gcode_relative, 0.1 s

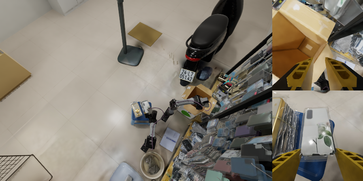R -200 71 140, -56 42 -72, 59 81 1, 80. L 249 429 305, 41 25 -88, 52 -85 1, 28. Camera -58 -395 1801, -25 34 -91, 80 60 0

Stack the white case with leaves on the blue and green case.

T1 G91 G1 X-0.1 Y-0.1 Z-4.0 A0.0 B0.0 C0.0 S68.6
T2 G91 G1 X0.0 Y0.0 Z0.0 A0.0 B0.0 C0.0 S28.3
